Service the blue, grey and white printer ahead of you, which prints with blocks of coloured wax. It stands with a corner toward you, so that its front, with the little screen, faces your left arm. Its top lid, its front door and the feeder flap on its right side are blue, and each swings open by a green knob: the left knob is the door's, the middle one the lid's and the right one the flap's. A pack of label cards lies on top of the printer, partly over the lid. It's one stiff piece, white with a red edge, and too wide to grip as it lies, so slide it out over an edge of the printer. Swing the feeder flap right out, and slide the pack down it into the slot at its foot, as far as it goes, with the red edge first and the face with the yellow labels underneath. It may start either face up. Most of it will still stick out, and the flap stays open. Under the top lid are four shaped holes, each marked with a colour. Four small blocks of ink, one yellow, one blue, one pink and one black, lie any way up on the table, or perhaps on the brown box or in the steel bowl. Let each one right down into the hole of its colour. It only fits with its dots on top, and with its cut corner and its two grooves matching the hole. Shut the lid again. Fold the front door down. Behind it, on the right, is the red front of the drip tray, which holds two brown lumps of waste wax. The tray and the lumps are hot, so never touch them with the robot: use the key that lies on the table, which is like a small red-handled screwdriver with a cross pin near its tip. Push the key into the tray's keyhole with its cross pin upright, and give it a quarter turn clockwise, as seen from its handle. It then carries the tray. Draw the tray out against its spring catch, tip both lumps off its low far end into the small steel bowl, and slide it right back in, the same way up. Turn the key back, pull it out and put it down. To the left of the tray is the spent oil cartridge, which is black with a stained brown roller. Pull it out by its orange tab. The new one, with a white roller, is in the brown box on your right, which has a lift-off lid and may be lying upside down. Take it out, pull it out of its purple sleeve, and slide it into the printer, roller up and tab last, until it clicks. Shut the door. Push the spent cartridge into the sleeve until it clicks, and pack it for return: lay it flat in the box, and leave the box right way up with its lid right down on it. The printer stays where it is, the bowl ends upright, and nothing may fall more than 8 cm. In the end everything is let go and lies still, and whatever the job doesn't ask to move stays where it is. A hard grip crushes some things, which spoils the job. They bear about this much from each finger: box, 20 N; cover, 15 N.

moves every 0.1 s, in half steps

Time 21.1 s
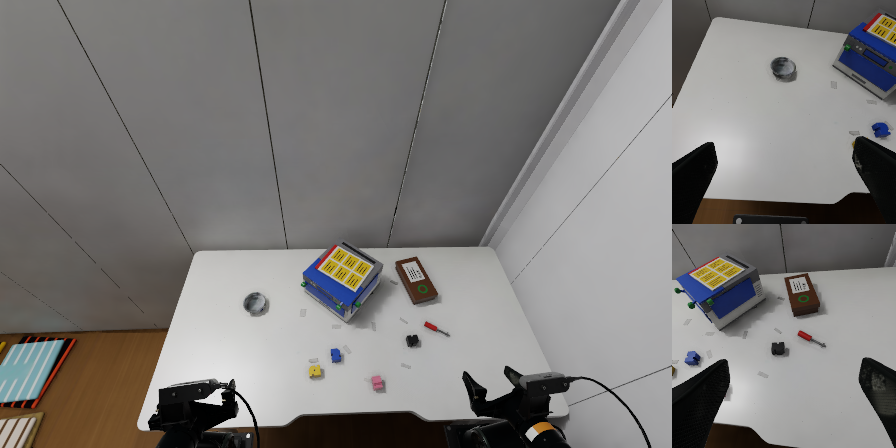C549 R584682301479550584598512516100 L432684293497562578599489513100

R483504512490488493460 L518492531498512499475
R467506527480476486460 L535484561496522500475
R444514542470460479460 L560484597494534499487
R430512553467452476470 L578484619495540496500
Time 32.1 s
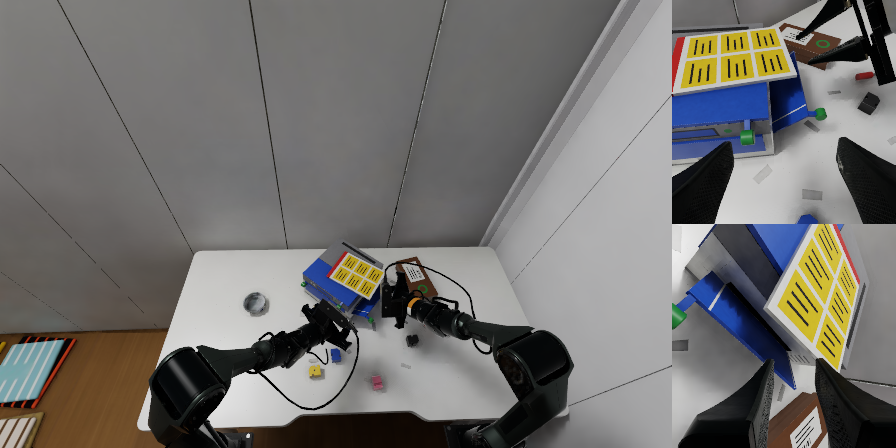C549 R537715369453560565495425566031 L506710346556555562575499433076

R490484515575440496500 L512490508512504494500
R493486519572448497500 L507478512510502494500
R493488519567454499500 L507476514510500494500
R496490513554466499500 L507476514510500494500
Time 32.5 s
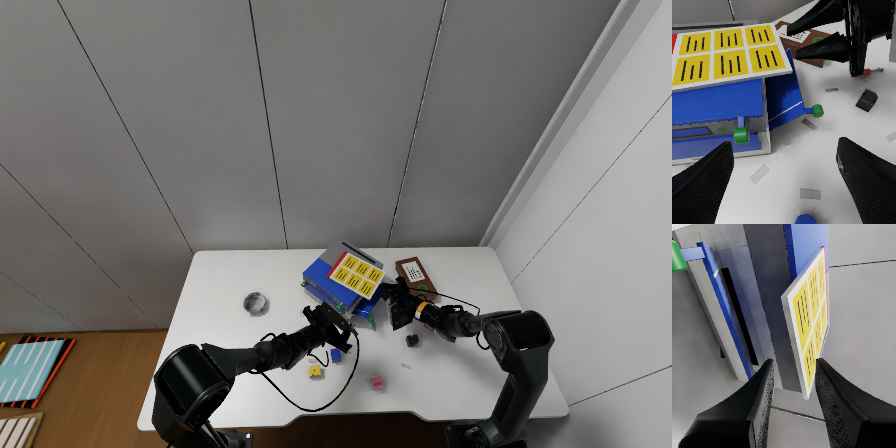C549 R536716371434537566479407531031 L506710345557554562574499432076

R498490508542474500500 L505476513510500494500
R498484508526486501500 L505480513509500495500
R500482509516494503500 L502486510506500496500
R498484508507498503500 L501490507
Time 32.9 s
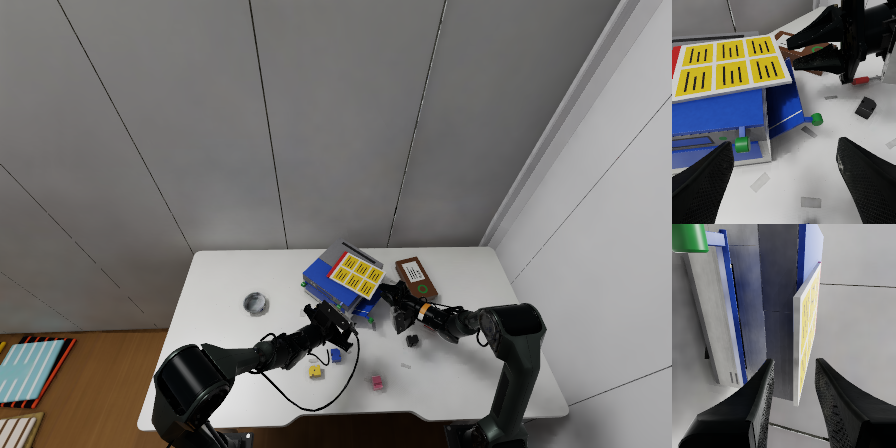C549 R536715371428528564477404516031 L507709346559551563573499432076

R498488508 L502494505
R500490509 L501496503
R501490507
R501490507
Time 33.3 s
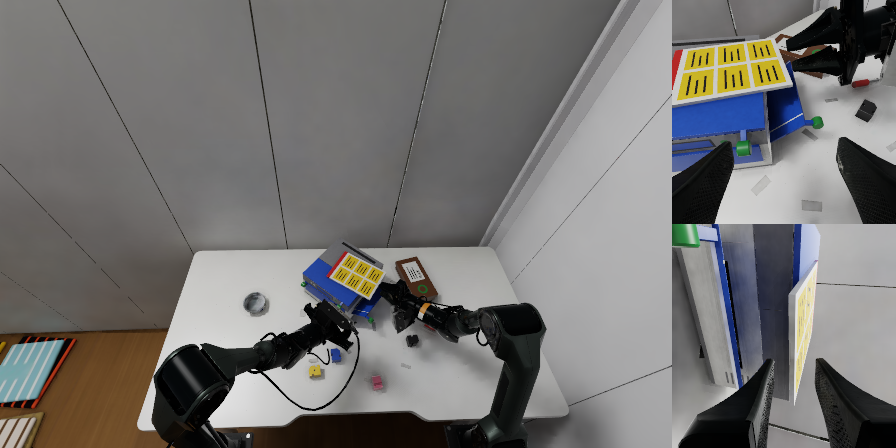C549 R536715372428527564477404515031 L507708347559550563573500432076

R500494504
R501496503
hold
hold
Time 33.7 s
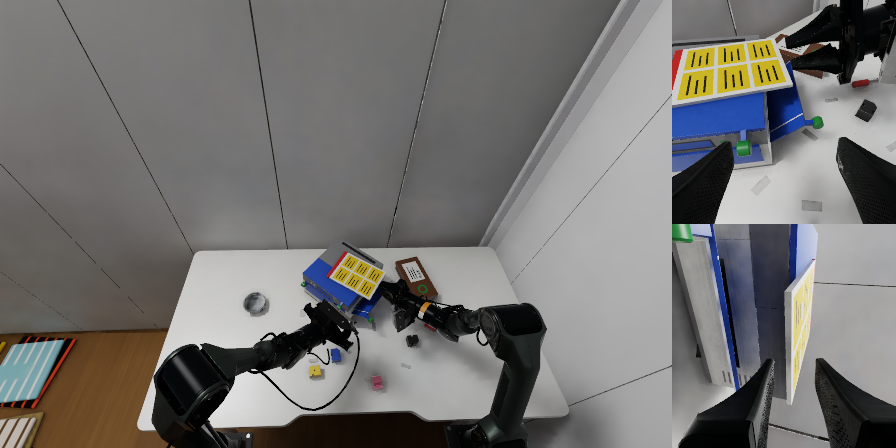C549 R536714372428527564478404515031 L507708347559550563573500432076

hold
hold
R493502505
R486504511500498500500
R478508518
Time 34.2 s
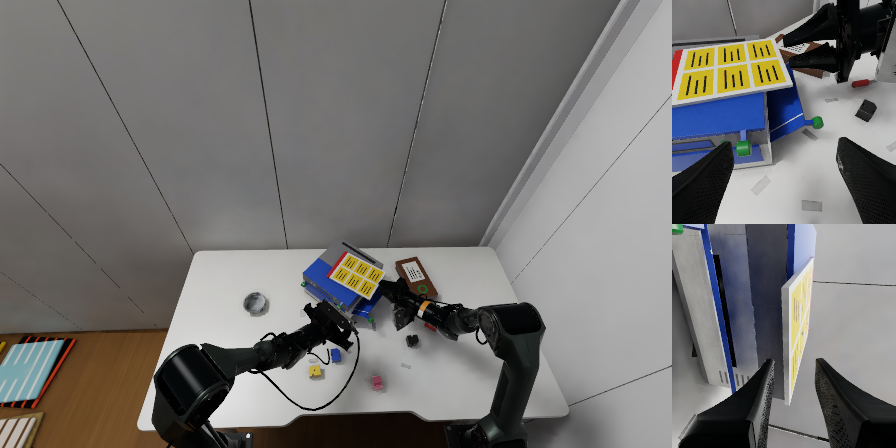C549 R535714374428526564478403514031 L507708347559550563573500432076

R473512520498496499500
R471516519
R473520518497498496500
R481518513
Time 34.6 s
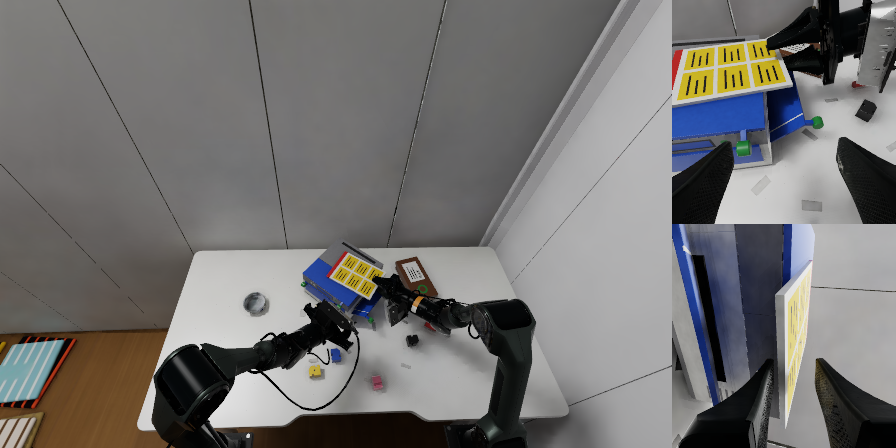C549 R531715377426525562478403512031 L507708347559550563573500432076

R486516511
R494514508
R497512505
R498500504496502498495
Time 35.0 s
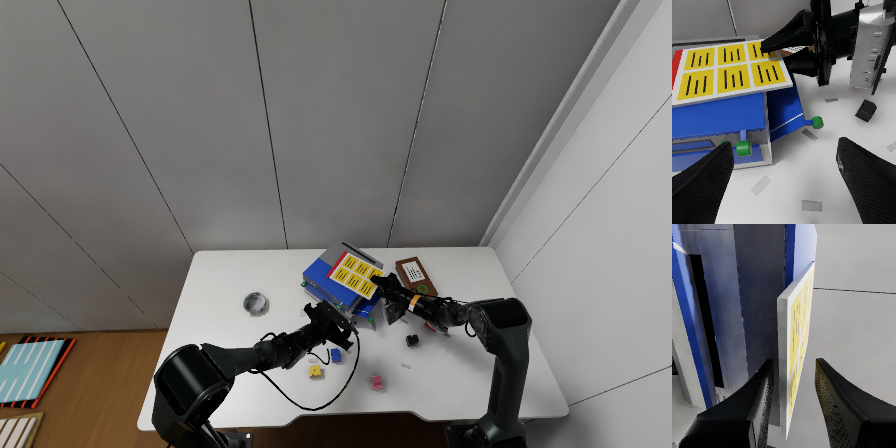C549 R529715378426525562478403512030 L507708347559550563573500432076

R496488503496502498495
R495476502497502496489
R492464503499500497491
R492460503499500497488
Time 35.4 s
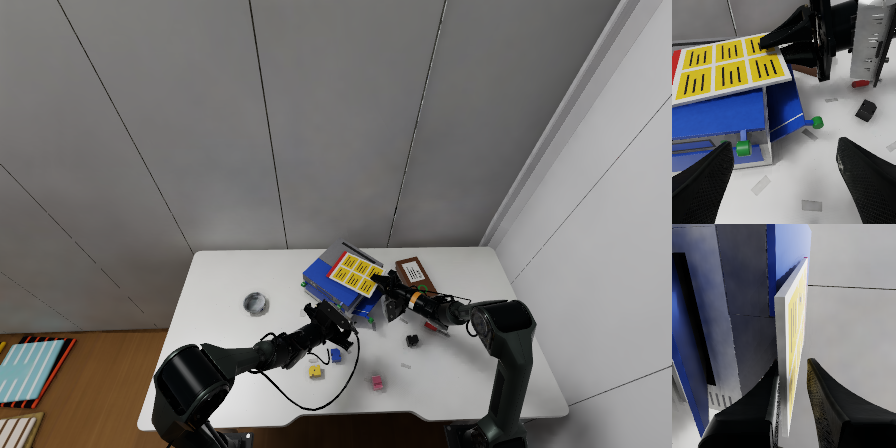C549 R529712379427526563478403514017 L507708347559550563573500432076

R490458502501498498491
R492472498501498498486
R494484499501500498489
R496492498499500497495
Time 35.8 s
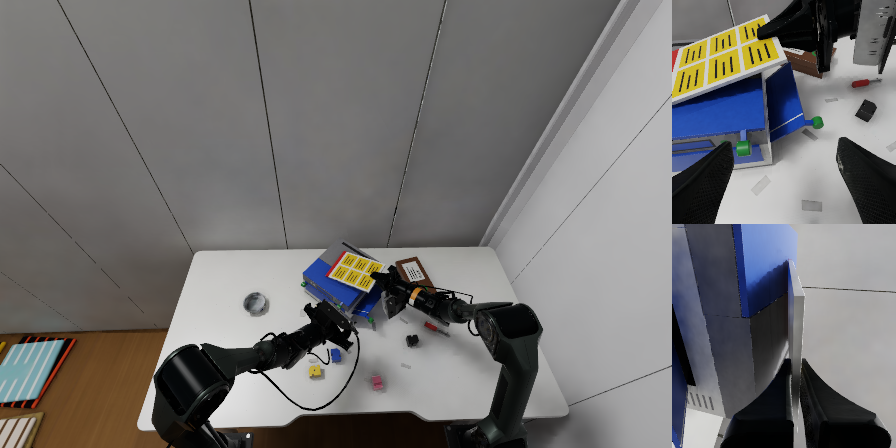C549 R528708379426525562478403513005 L507708347559550563573500432076

hold
hold
hold
hold
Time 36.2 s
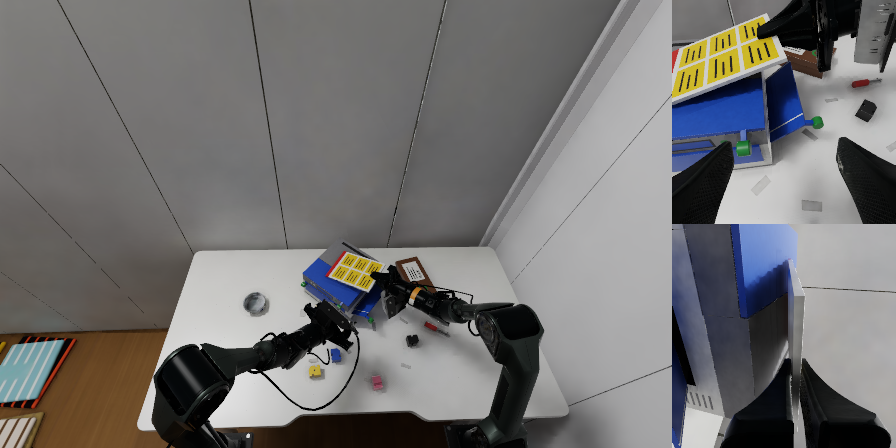C549 R528707379426526562478404514005 L507708347559550563573500432076

hold
hold
hold
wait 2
R500472500
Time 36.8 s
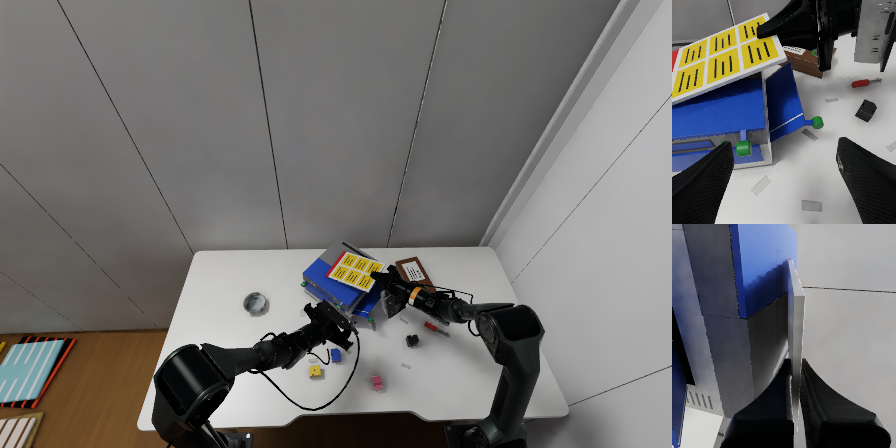C549 R528707379426527562477404514005 L507708347559550563573500432076

R498442499
R511438510490518511496
R521444521482536523496
R539462525469554536496
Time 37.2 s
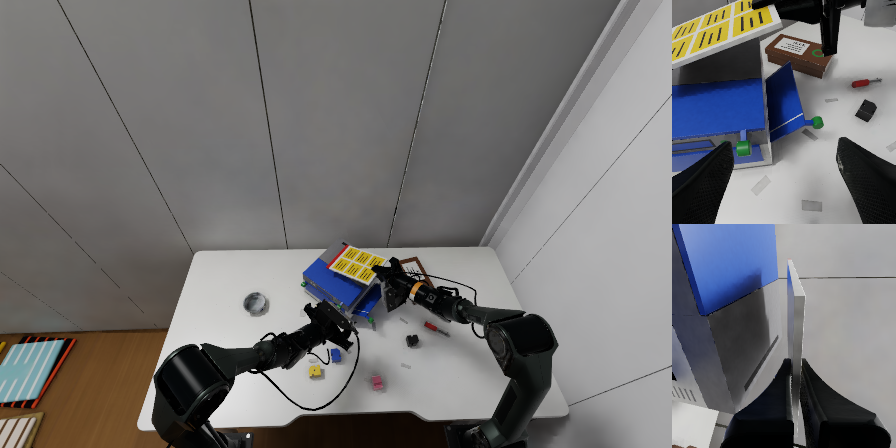C549 R529698380432527568484404523005 L507708347559550563573500432076

R556476522459566545496
R565492509452570550496
R569500500448570553496
R572510488447568555496
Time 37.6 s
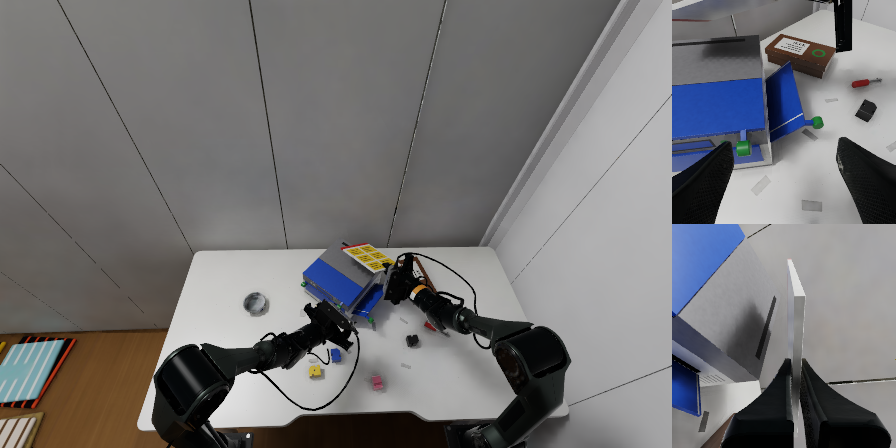C549 R538697382453533582521414547005 L507708347559550563573500432076

R577516483446568556496
R580520476446566556496
R582524473446564556496
R584520472446562558496
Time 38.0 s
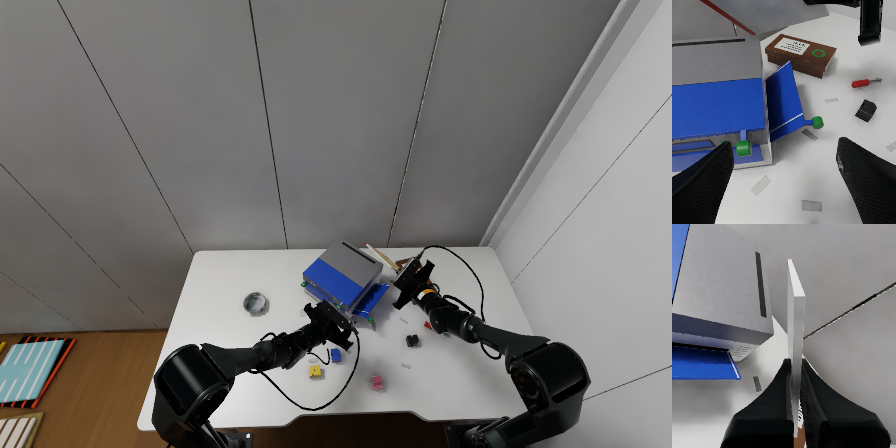C549 R550700378472548583562443554005 L507708347559550563573500432076

R586516473445560560496
R581510470443556564496
R571502467446552567496
R549496457447544570496
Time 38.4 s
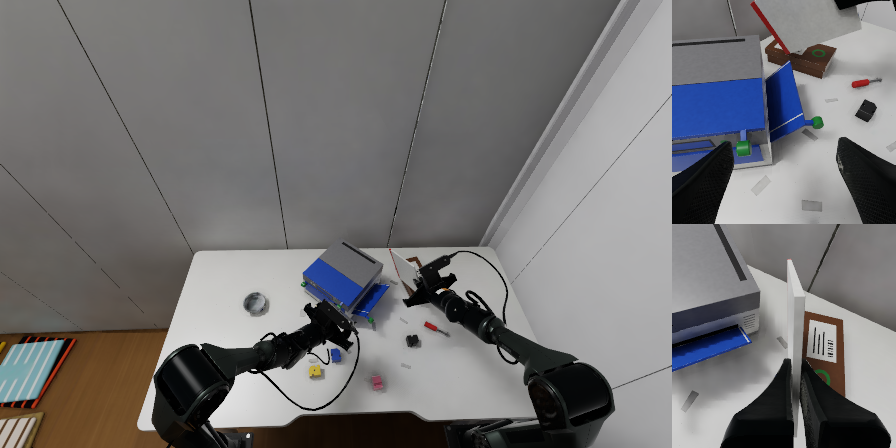C549 R563703371476566571590488541005 L507708347559550563573500432076

R534494448448538572496
R512490437448532577496
R498484430449528580496
R479472432448522581496
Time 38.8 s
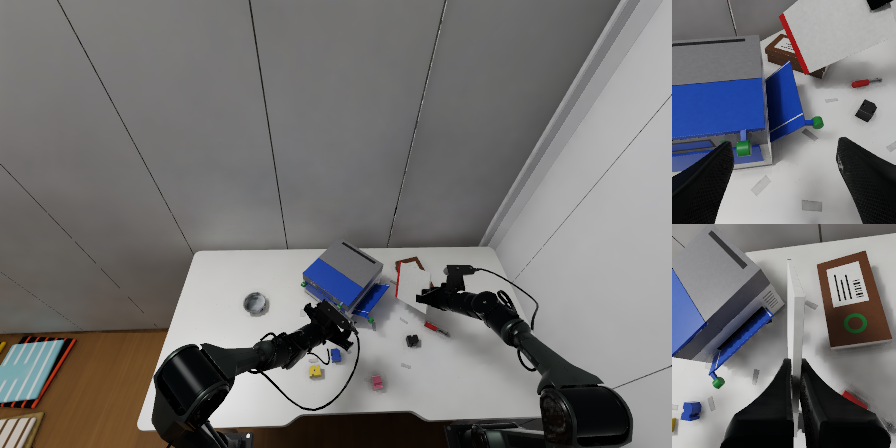C549 R565702360459573555591537519005 L507708347559550563573500432076

R468466438450520582496
R455470461446518581496
R449476482445518578496
R445512513441518563496
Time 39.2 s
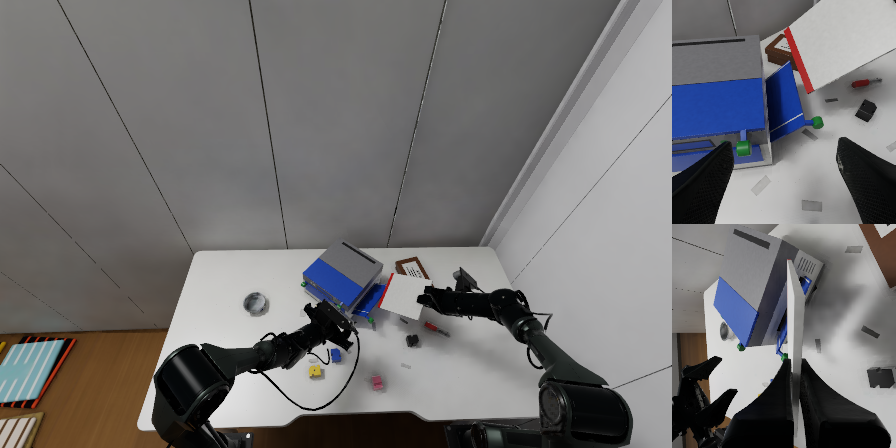C549 R559699354435565540567573491005 L507708347559550563573500432076

R445546531437516548496
R454558536447514532496
R462552528458510522496
R474528517476506513496
